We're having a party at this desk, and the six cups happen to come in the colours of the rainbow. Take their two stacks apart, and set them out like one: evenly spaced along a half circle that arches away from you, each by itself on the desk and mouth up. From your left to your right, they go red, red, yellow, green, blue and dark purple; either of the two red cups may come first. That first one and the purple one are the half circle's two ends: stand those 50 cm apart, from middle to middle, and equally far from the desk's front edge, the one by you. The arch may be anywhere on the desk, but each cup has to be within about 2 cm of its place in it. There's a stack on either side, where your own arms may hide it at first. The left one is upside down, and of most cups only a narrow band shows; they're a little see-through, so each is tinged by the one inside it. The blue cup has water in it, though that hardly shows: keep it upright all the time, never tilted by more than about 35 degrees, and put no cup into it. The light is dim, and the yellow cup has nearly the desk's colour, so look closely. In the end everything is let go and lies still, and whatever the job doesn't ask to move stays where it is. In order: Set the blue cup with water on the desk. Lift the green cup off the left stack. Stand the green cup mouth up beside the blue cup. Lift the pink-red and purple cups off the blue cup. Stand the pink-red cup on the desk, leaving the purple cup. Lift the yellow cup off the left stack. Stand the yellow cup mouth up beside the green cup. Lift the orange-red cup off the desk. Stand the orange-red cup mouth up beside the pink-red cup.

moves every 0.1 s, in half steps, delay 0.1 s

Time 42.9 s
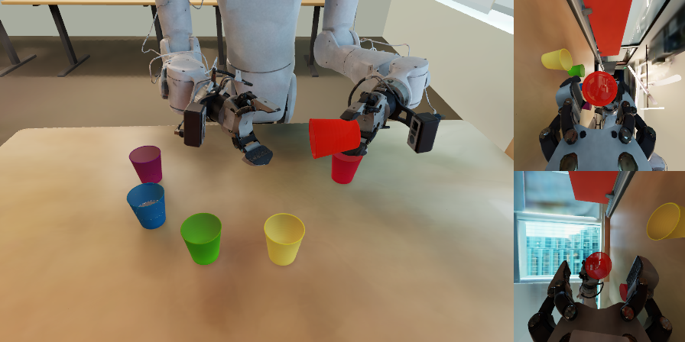C538 R511570366573509433486599498104e446571485 L541570370432510427487401499059e562567492

R492490510502504482500 L462490484498502518490
R494492504500502492500 L482494492498500510490
R498496500 L494498496
R498496498
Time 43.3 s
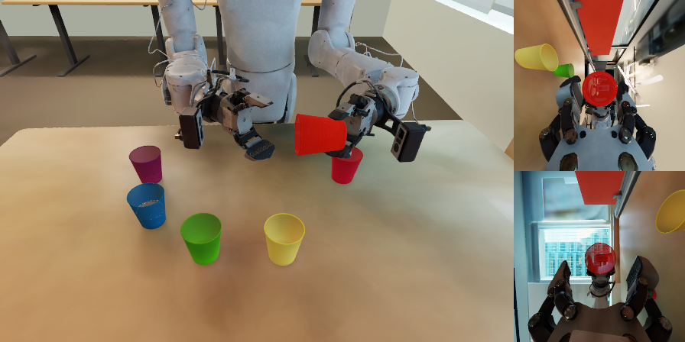C538 R510568368572500431500600501104e449571490 L534568367430500428500400501059e557566489

R498496498
R498496500
R498496500
hold
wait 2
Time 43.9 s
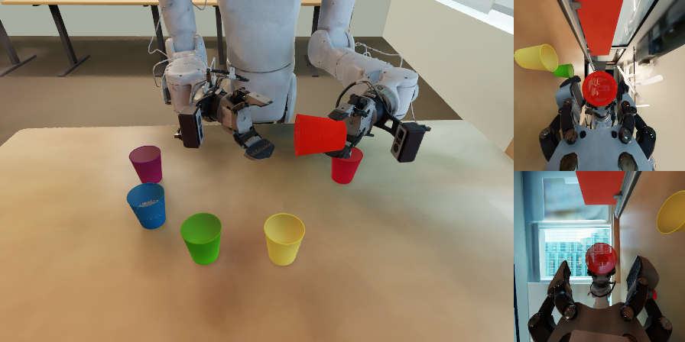C538 R510567368572500431500600500104e449571490 L534568367431499428500400501059e557566489

R516500498500500500493
R532500494500500500493
R548502494500498500495
R554500492
R546500494
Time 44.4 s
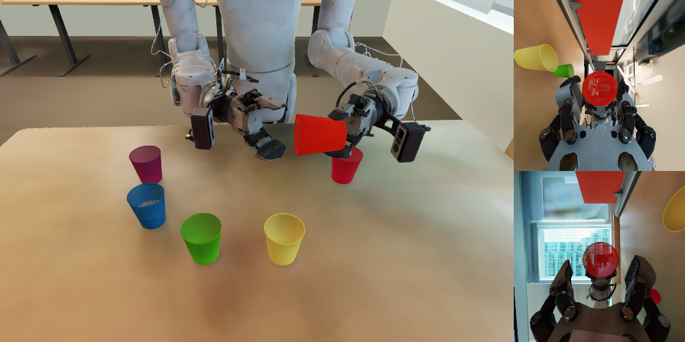C538 R516568367572500431500600501097e452570488 L534568367431499428500400501059e557566489

R536500496
R518502498498500500465
R506500500498500500465
R500500498500500500478
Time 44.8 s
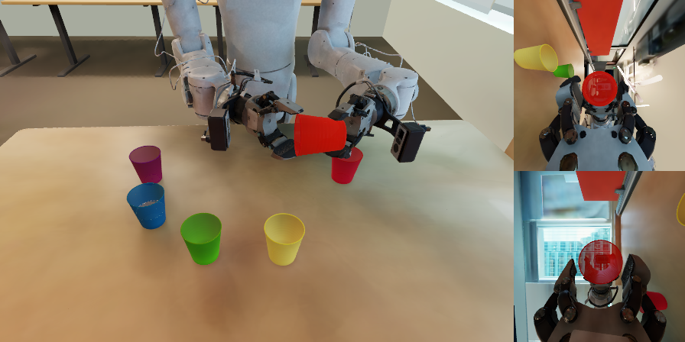C538 R522568367572500431500600500079e455570487 L534568367431499428500400501059e557566489

R502500498500500500487e490502496
R502500500500500500487e490502496
R500500500500500500487
hold
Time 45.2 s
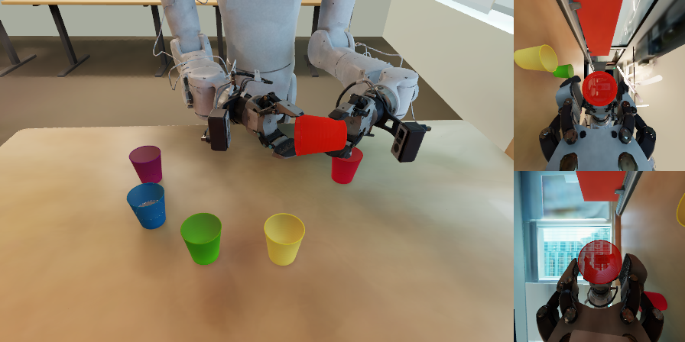C538 R522568367572499431500600500075e454570486 L534568367431499428500400501059e557566488

hold
L500500502500500500533
L500500502500500500533
L522500500500500500524
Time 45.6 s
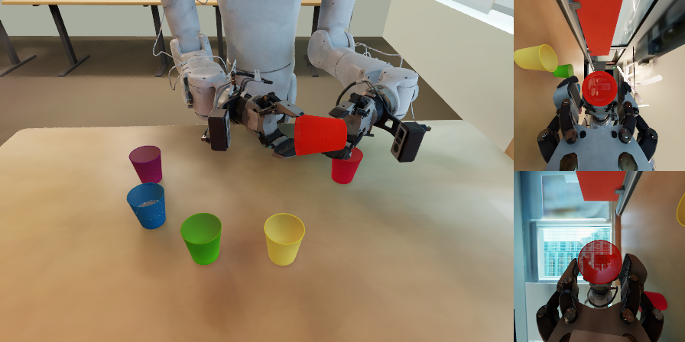C538 R522568367572499431500600500075e454570486 L534568367431499428500400501076e558566488

L544500500500500500506
R506506500498498508490 L586500501500500496500
R512512500496496518490 L610500503500500492500
R520520502492492532490 L624498515500498476500
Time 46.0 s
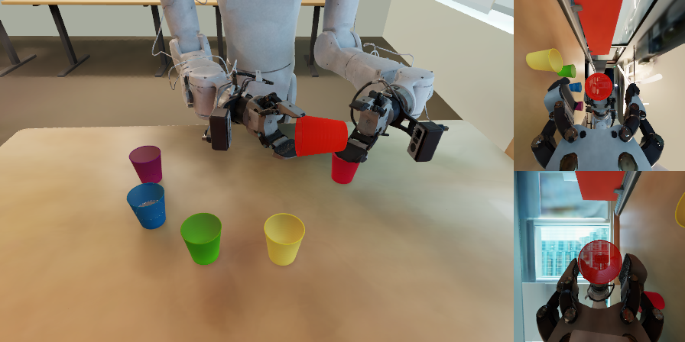C538 R523569367573502432496600499075e453570485 L545568368429500429499400501091e564566488

R526526502490490544490 L618496527502498460500
R530526502488488548490 L614494537500498450500
R532524502486488550490 L608494541500500448500e596480541
R532528502486488550490 L606496541500500446500e598474543
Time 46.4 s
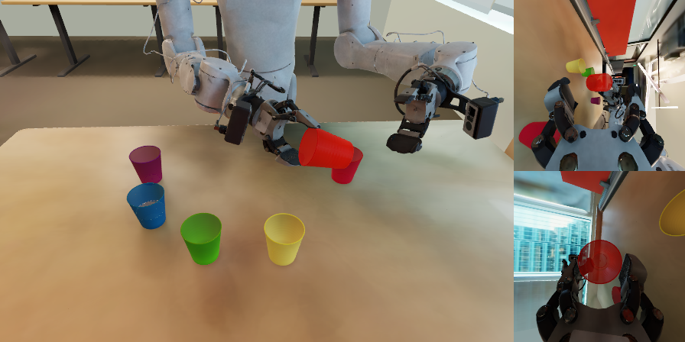C538 R528575367574521436465593491075e449569479 L568568374433521429471404500091e580564490

R534528504486486550490 L604498543500500444500
R534530504488486550490 L600496543500500448500
R534528502488488550490 L598494541500500450500
R532528502488488550490 L584494533500500458500e570458541
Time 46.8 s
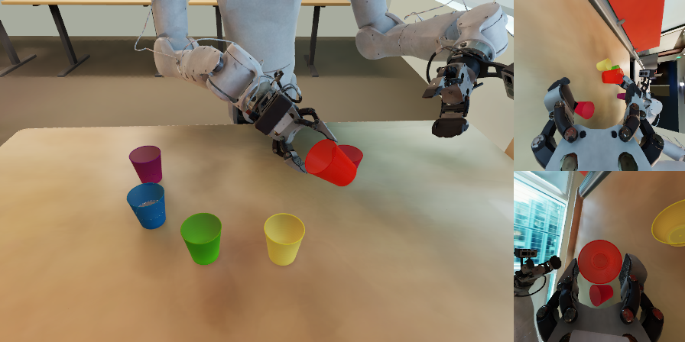C538 R534582368567542439435573479075e447567470 L589567382446545429437422499091e596558498

R532528502488486552490 L570496529500500464500e564456541
R534528502486486552490 L550500522502500472500
R536526502486486550490 L534500516500500482500
R536528502488486550490 L516498508500500492500
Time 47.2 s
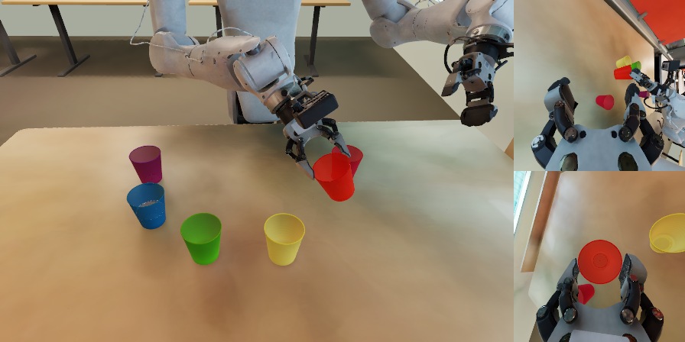C538 R540589368553560440415541467075e449561459 L602567387458557429421439499091e606552504

R534526500488486550490 L506498502e518484510
R530532500488488546490 Le518484510
R526538500490490540490
R516548502494494524490
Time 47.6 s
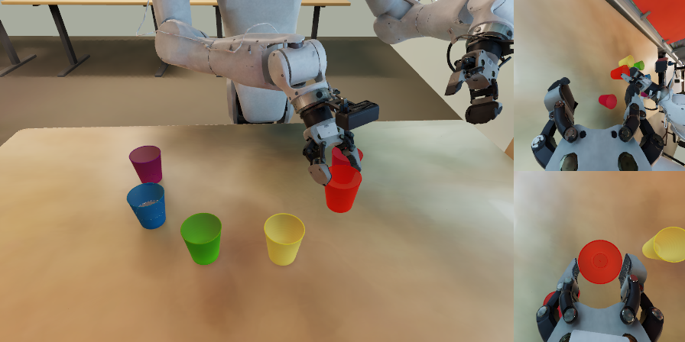C538 R546595369537569438410511458075e456554451 L604566388459557429419441499091e609550506

R506552500498498508490
R498544502
R500534506
R504514504500500500531 Le512488506
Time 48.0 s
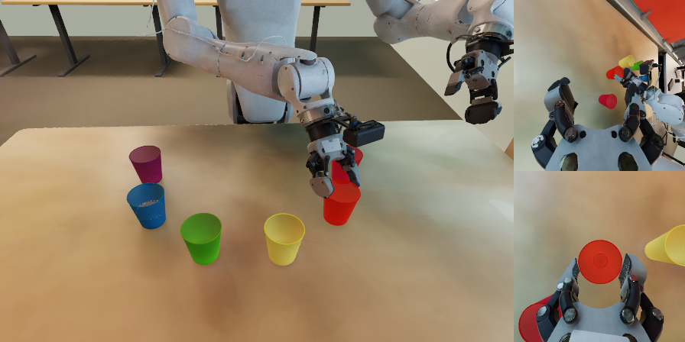C538 R547604368531571437410500456075e461552451 L604566388459558429419441499091e609549506

R502506504500500500531 Le512488508
R502502502500500500522
R502502502502500500505
hold
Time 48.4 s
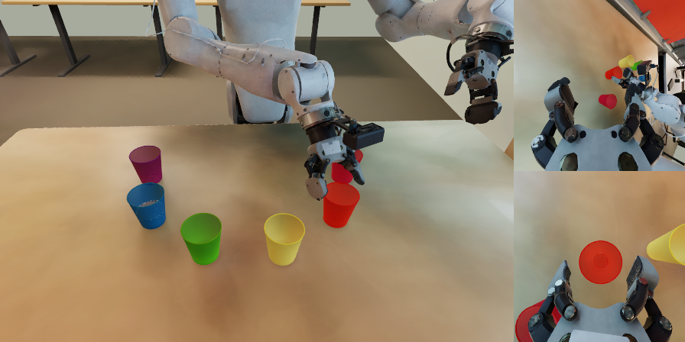C538 R548606369531571437410500456104e462553451 L604566388459558429419441499091e610548507

hold
hold
hold
hold
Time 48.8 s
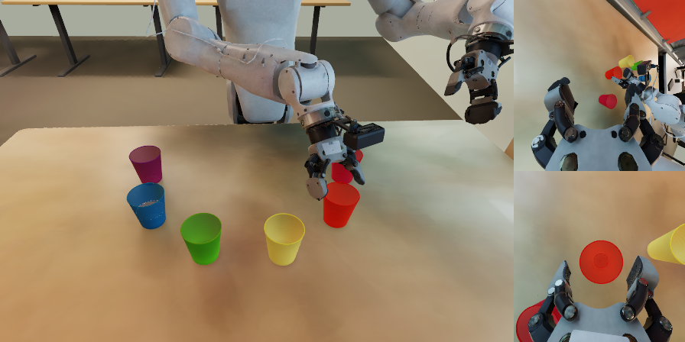C538 R548606369531571437410501456104e462553451 L604566388459558429419441499091e610548507

hold
R500476500
R500450500
R474418498490500496500
R446404502486500494500
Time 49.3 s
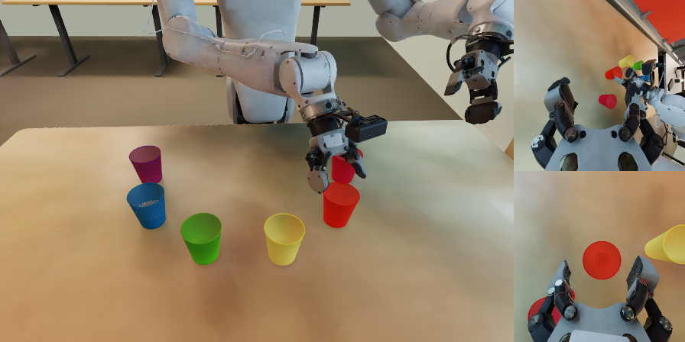C538 R547599369532571437410501456104e459552450 L604566388459558429419441499091e610548507

R426424507484498494500
R426444509482498492500
R438472511488500494500
R456480508492500496500
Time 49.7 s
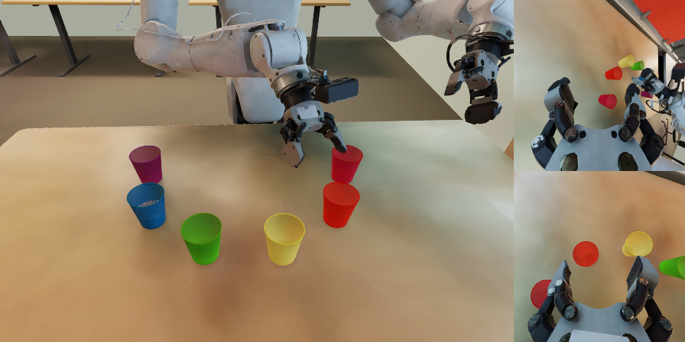C538 R533585370535563430411500455104e443556451 L604566388459558429419441499091e610548507

R480488504
R492496500e498508512
Re506508510
hold
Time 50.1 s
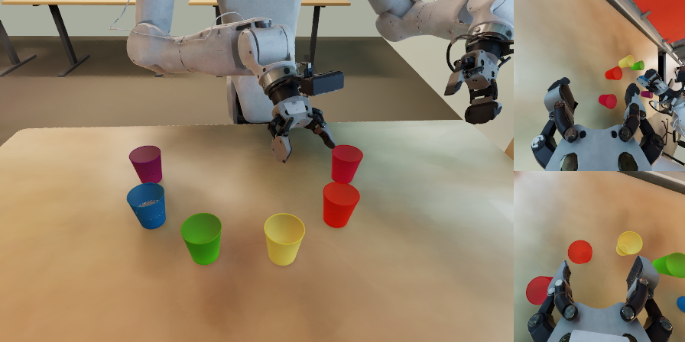C538 R529583371536560429411500455104e438557453 L604566388459558429419441499091e610548507

hold
hold
hold
hold
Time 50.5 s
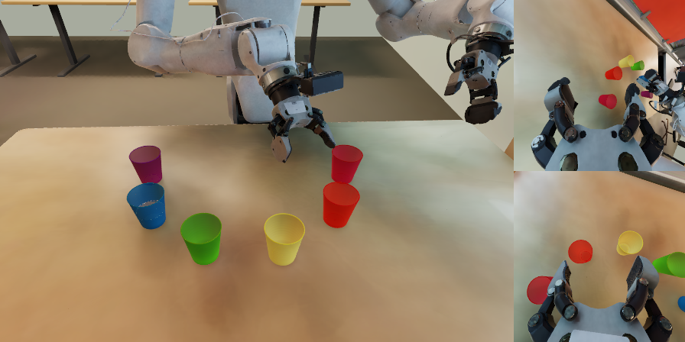C538 R529583371536560429411501455104e438558453 L604566388459558429419441499091e610548507

hold
hold
hold
hold
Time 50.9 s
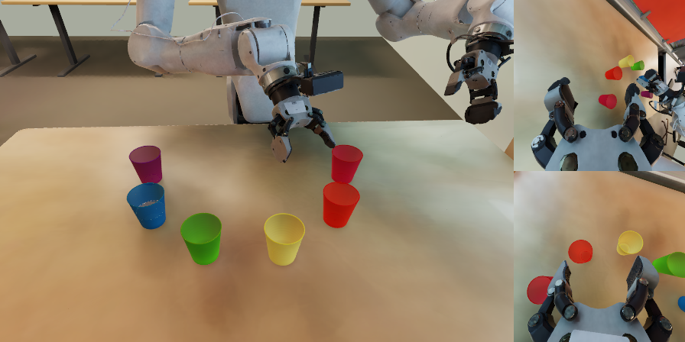C538 R529583371536560429411500455104e438558453 L604566388459558429419441499091e610548507

hold
hold
hold
hold
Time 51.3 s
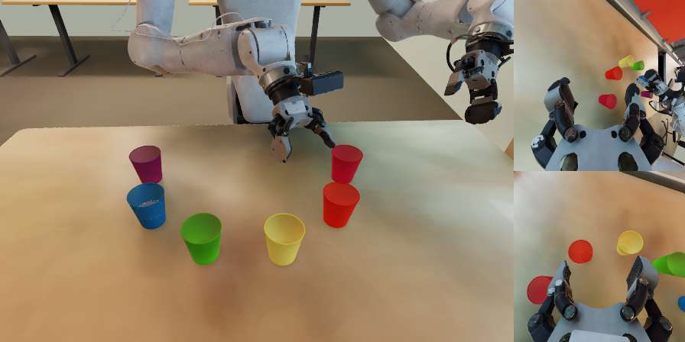C538 R529583371536560429411500455104e438558453 L604566388459558429419441499091e610548507

done
